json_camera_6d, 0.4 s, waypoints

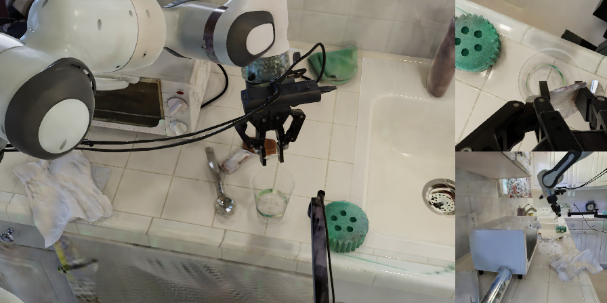R 84 11 1223, 9 88 46, -98 16 -11, 31. Camera 1151, 0 -61 -79
{"arm": {"position": [0.084, 0.011, 1.223], "rotation": [0.175, 0.443, -0.879, -0.980, 0.164, -0.113], "gripper": 0.031}}

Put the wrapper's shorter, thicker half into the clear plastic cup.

{"arm": {"position": [0.092, 0.032, 1.221], "rotation": [0.179, 0.349, -0.920, -0.976, 0.181, -0.121], "gripper": 0.000}}
